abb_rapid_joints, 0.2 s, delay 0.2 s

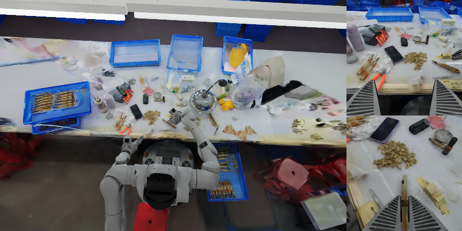R joints -54 -14 -39 -74 -9 -53 45, 589 -3 100, 28 41 -87, 84 -55 0, 15. L joints 136 -1 -9 -155 -4 54 -7, 366 261 229, 76 -2 -64, 0 -100 3, 118. Camera -146 -40 1609, 46 1 -89, 5 -100 2
T_ROB_R: MoveAbsJ [-53.8,-14.4,-39.1,-74.4,-8.8,-52.8,44.7], vmax, fine, tool0;
T_ROB_R: g_MoveTo 15.1;
T_ROB_L: MoveAbsJ [136.1,-1.0,-8.8,-155.2,-3.7,53.7,-6.8], vmax, fine, tool0;
T_ROB_L: g_MoveTo 118.2;

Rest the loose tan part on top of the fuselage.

T_ROB_R: MoveAbsJ [-54.0,-13.9,-39.0,-72.4,-8.6,-51.0,43.9], vmax, fine, tool0;
T_ROB_R: g_MoveTo 12.3;
